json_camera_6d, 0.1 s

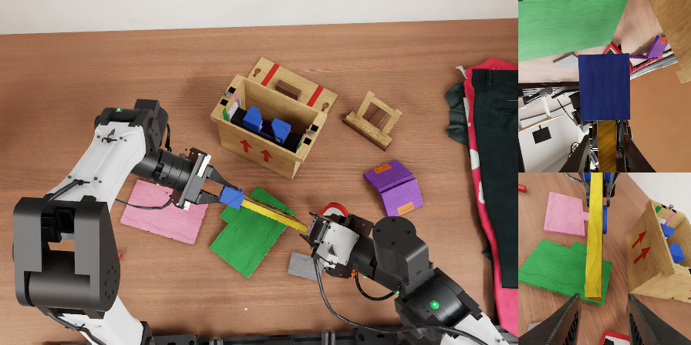R 90 94 755, -70 -33 63, 42 -91 -2, 36. L -54 38 782, 84 37 40, 40 -92 0, 24. Camera 896, 0 -36 -93
{"right": {"position": [0.090, 0.094, 0.755], "rotation": [-0.582, -0.249, -0.774, 0.416, -0.909, -0.020], "gripper": 0.036}, "left": {"position": [-0.054, 0.038, 0.782], "rotation": [-0.363, -0.157, 0.918, 0.401, -0.916, 0.002], "gripper": 0.024}}

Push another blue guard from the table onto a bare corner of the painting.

{"right": {"position": [0.114, 0.081, 0.748], "rotation": [-0.624, -0.264, -0.735, 0.393, -0.919, -0.004], "gripper": 0.056}, "left": {"position": [-0.054, 0.038, 0.783], "rotation": [-0.364, -0.157, 0.918, 0.401, -0.916, 0.002], "gripper": 0.000}}
